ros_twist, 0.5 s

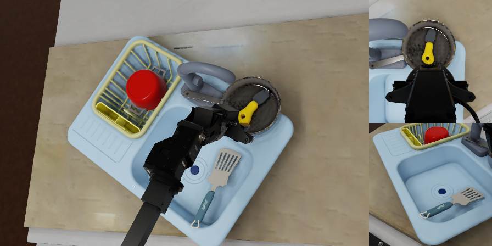R 318 -114 135, 28 -16 -95, -50 -87 -1, 35. Camera 150 -249 799, 24 32 -92, 8 -95 -31

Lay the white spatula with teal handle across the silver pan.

twist: {linear: {x: -0.118, y: 0.054, z: -0.019}, angular: {x: 0.12, y: 0.29, z: 0.17}}
gripper: {position: 0.034}
